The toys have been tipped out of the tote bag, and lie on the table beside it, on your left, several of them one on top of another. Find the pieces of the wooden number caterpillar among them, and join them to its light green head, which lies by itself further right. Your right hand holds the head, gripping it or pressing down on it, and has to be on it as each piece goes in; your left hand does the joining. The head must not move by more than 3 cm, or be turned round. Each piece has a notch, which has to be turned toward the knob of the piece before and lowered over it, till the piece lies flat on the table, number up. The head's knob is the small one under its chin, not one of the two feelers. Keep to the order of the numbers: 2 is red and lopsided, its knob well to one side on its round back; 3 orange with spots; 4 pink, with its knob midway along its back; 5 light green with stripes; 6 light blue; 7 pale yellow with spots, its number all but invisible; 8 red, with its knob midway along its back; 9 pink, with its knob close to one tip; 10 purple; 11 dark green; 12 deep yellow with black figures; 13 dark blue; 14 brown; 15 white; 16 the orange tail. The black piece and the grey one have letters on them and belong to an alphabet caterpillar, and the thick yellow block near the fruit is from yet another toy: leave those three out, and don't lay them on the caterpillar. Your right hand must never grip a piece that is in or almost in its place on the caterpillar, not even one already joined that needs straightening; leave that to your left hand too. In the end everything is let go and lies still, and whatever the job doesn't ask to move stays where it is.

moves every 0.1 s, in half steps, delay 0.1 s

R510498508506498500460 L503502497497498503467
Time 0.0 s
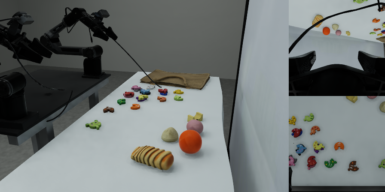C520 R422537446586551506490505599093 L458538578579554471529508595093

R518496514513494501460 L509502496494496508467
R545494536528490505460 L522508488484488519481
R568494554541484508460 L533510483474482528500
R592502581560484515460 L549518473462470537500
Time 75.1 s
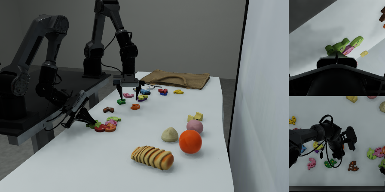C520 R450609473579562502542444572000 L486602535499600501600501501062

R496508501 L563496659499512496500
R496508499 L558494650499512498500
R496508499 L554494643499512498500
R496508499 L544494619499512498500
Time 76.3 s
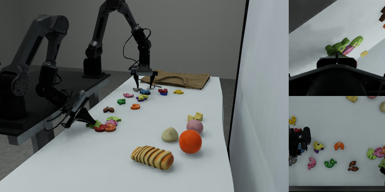C520 R450609473579562502542444572000 L500604572499600500600501493062

R496508499 L507502504
R496508499 L507500502
R496508499 L505500503
R496508501 L505500503
R496508499 L505498503
R496508499 L505498503
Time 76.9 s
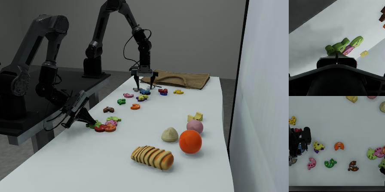C520 R450609473579562502542444572000 L500604572499600500600501492062

R496508499
R496508499
R496508501
R496508501
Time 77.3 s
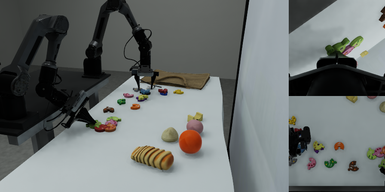C520 R450609473579562502542444572000 L501604572500600500600500492062

R496508499
R496508499
R496508499 L500508500
R496508499 L501516502
R496508499 L501522502
R496508499 L500524500
R496508499 L500518500
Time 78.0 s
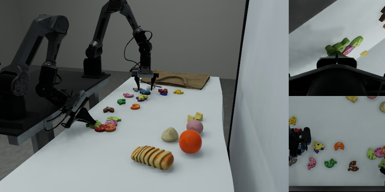C520 R450609473579562502542444572000 L501607572499600500600501492062

R496508499 L498514501
R496508499 L498508501500498500460
R496508499 L496504499500498500460
R496508499 L496502499500498500460
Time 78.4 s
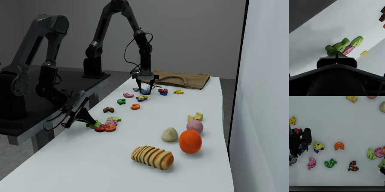C520 R450609473579562502542444572000 L501609572500600500600500492049

R496508501 L496502501500500500460
R496508501 L496502501500500500460
R496508499 L494484502
R496508499 L494468500
R496508499 L491456488499492502490
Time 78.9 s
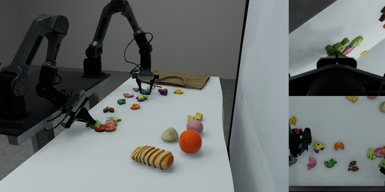C520 R450609473579562502542444572000 L502606572501600500600499492049

R496508499 L486452477499484502490
R496508499 L476464446499462504490
R496508499 L472476416499442502490
R496508499 L463486384497422503490
